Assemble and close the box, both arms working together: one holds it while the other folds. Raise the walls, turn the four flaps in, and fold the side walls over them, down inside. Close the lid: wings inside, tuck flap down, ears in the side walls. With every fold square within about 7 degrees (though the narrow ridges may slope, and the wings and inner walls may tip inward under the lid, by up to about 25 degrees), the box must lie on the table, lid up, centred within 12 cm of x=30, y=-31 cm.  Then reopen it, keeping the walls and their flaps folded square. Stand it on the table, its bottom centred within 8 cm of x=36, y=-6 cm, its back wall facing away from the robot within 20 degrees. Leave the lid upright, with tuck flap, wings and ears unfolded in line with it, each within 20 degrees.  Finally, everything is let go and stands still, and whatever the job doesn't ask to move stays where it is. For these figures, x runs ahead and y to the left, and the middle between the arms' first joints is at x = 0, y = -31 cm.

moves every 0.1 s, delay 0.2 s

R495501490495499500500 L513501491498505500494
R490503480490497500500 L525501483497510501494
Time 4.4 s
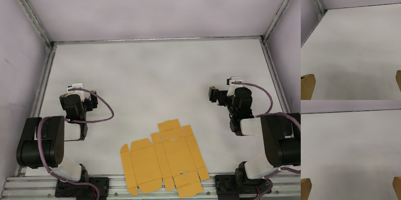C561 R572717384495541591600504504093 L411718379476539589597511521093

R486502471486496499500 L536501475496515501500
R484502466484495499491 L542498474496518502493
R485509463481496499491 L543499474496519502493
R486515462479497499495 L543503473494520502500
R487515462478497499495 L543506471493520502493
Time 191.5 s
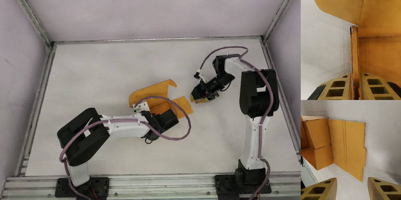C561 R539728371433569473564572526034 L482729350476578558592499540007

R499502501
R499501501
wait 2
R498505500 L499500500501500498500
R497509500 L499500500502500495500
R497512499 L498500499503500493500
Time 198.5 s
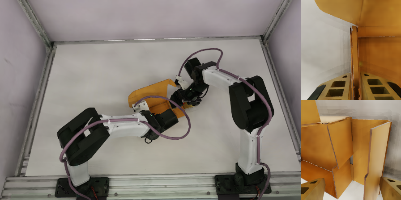C561 R520728364451585480579553531061 L481729351475578557592499540007

hold
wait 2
R505500503498499505509
R508498506496498511509
R510500506494498516511 L500500500501500497500
R514507503490499518507 L500500500502500494500
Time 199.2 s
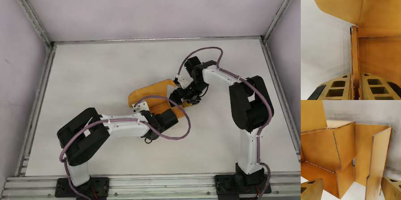C561 R520727365449584481577555532067 L481729351475578557592500540007

R511516495488498514506 L500499500504500491500
R505520489487497511500 L502496501505500488500
R500518486489497507500 L503496501503500490500
R499514488491498505500 L505496501502501493500
R497513488492499502500 L506496501500501495500
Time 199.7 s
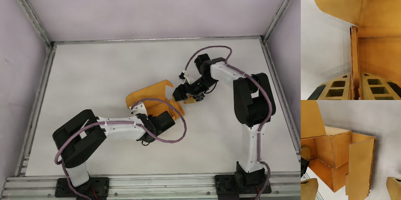C561 R522725369435573479566568532078 L480730350479577560591493540007

R496515487492499501500 L505496501500501495500
R496515487492499500500 L505496501500501496500
R494516487493500500500 L505496501500501496500
R492516486493500500500 L505496501500501496500
R492516487493500500500 L505496501500501496500
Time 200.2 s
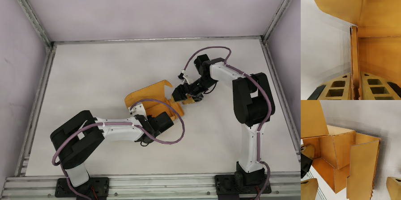C561 R521724368433571477564570532078 L480730350480577561591492540007

R495515489493500500500 L504496501
R499514491494500500500 L503497502
R501514492494501500500
R501514492495501500500
R501514492495501500500
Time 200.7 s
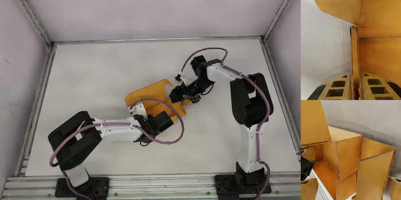C561 R518725367433570476563571531078 L481729350484578561591488539007

R502514492495500500500
R501512493495500500500
R501510495496500500500
R501510496496500499500
R502509497497500499500
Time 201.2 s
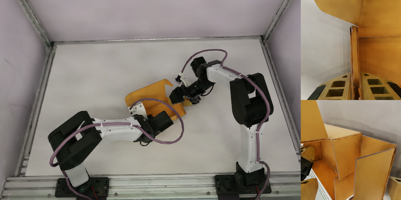C561 R518726366433570475563572529078 L481729350484578561591488539007

R501505498
hold
hold
hold
R498499499
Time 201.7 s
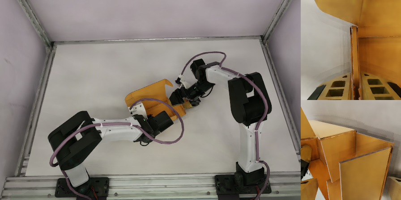C561 R518728365433569473564572527078 L481729350484578561591488539007

R495499498
R494497497 L500500500499499503500
R493495497 L501500501498499505500
R493493496505503502495 L501500501498499506500
R494491496509508503495 L500503500497499508500
R494489497514513505494 L495508497496499511500
R492486501517516506495 L494509496495499512500
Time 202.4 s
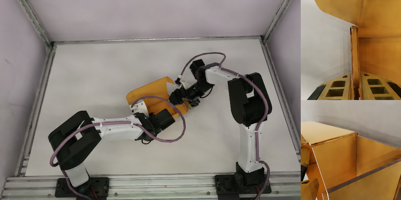C561 R517728365432569474564573526076 L483727351485577561591487539007

R489484509520518507494 L494508496496499510500
R488483517523520507494 L494506496498499509500
R488483522525522507494 L494506496498499507500
R489484525526523507494 L494506497499499506500
R489484526527524506494 L495506498499499506500
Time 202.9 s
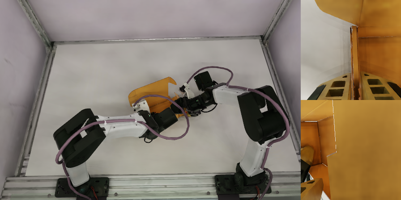C561 R516728357425566496563574522065 L483728351480579559592494539007

R490485526528524505494 L496505498500499505500
R493485525522519504495 L497503499500499504500
R495485524516514503500
R497485522511509502500
R497485519510507501500 L501502498
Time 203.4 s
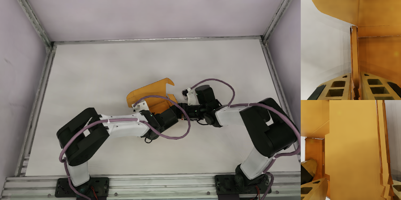C561 R514728358423560524564572525055 L481729351475578558591498541007

R497486518510505501500 L501502498
R497486517510504501500 L501501498
R497486515509503502500 L501501498
R497488511507502502500 L501501498
R498490508505501502500 L501501498
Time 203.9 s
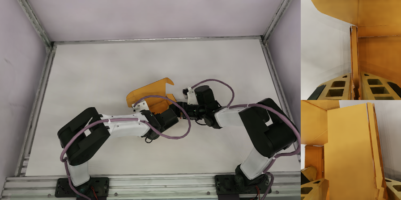C561 R514728361425558532566571524055 L481729351474577558591499542007

R498493504503500501500 L501501498
R499495502 L501501498
R499497501
R500497500
R499497500
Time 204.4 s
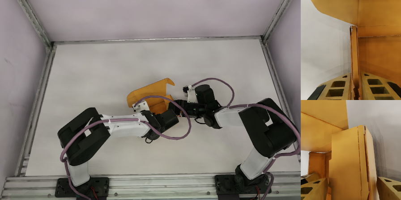C561 R513726363425556536565571526055 L481729351475577558591499541007

R499497500
R500497500
R500497500
R500497500
R500498500
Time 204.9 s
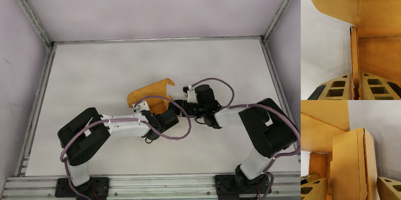C561 R513726363425556536565571526055 L481729351475578558591499541007

hold
hold
R501502498
R501502498
hold
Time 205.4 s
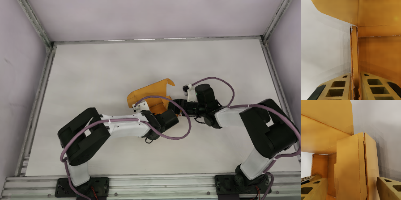C561 R513724364425555536565571527055 L481729351475578557591499541007

hold
hold
hold
hold
R498501500502499498500
